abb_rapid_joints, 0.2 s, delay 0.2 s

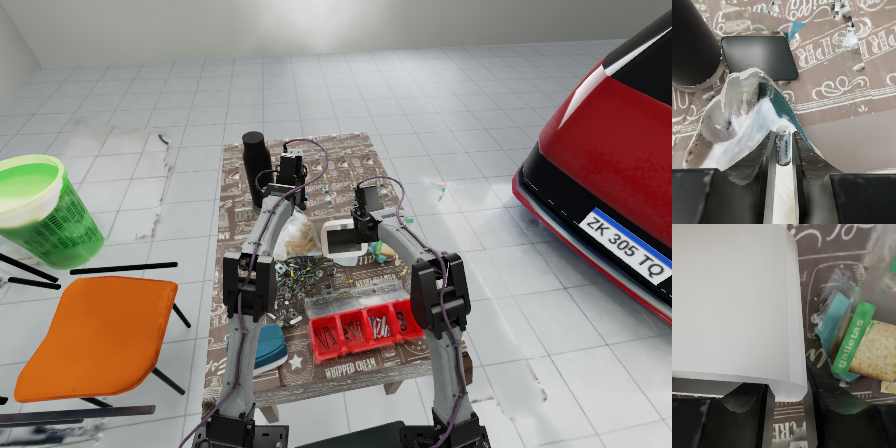R joints 18 131 111 -33 8 7, 541 -71 87, 61 6 -79, 13 -99 3, 18. L joints -8 140 135 -28 -7 -6, 653 150 173, 84 1 -54, 2 -100 2, 11. Camera -92 46 867, 66 -3 -75, 0 -100 3
T_ROB_R: MoveAbsJ [18.2,130.8,110.9,-32.7,7.8,7.3], vmax, fine, tool0;
T_ROB_R: g_MoveTo 18.1;
T_ROB_L: MoveAbsJ [-8.5,140.3,135.2,-27.9,-7.5,-6.1], vmax, fine, tool0;
T_ROB_L: g_MoveTo 10.7;

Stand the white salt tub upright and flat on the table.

T_ROB_R: MoveAbsJ [19.3,140.2,135.5,-56.6,8.0,13.0], vmax, fine, tool0;
T_ROB_R: g_MoveTo 0.0;
T_ROB_L: g_MoveTo 0.0;
